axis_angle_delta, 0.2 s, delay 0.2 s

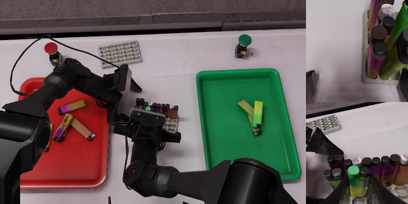R 342 -10 78, 87 -10 -48, -18 -98 -12, 22. L 397 27 20, -12 -71 -70, -99 13 4, 99. Camera -2 0 871, 43 -2 -90, -6 -100 0

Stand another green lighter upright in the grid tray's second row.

right position: -0.1 -0.7 -0.6; rotation: 0.99 -0.02 -0.11 0.6; gripper: 1.1
left position: -0.1 0.2 -0.3; rotation: 0.76 0.04 -0.65 1.3; gripper: 10.0
